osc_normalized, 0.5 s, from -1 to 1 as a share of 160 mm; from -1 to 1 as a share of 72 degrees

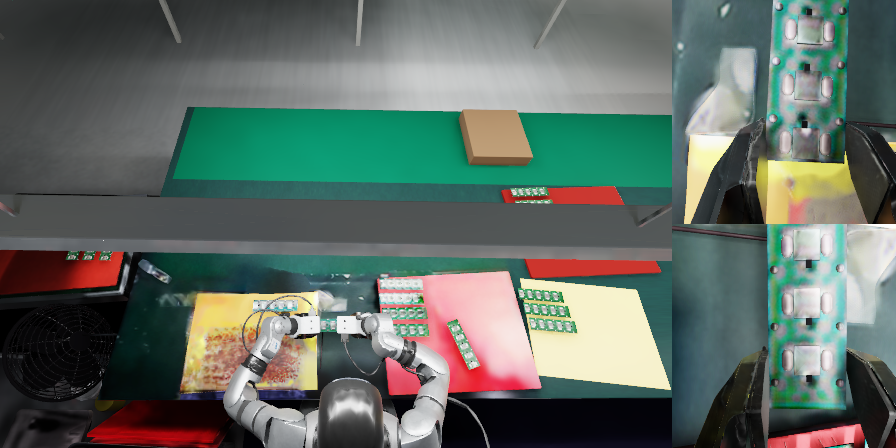R 281 -11 103, 17 39 -91, 98 3 19, 41. L 281 105 87, 20 -64 -74, -98 -9 -19, 41. Camera 57 43 1172, 48 1 -88, 3 -100 1

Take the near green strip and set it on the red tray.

[-0.002, 0.003, -0.001, 0.002, -0.002, -0.001, 0.24, 0.003, 0.003, -0.003, 0.001, -0.002, 0.001, -0.36]
